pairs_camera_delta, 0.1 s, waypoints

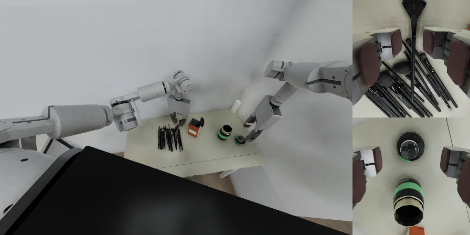R 492 105 796, 1 61 79, -29 76 -58, 101. L 20 49 965, 1 61 80, 90 35 -27, 44. Base. Head 18 53. Camera 833, -1 -60 -80

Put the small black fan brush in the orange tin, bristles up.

R: position x=+0 y=+0 z=+0 rotation rx=+0.2 ry=-0.3 rz=+0.1 | L: position x=+6 y=+6 z=+15 rotation rx=-0.1 ry=+0.1 rz=-0.3 grip=-5 | base forward=+0 left=+0 turn_left=+0.0 | head pan=-0.1 tilt=-0.2
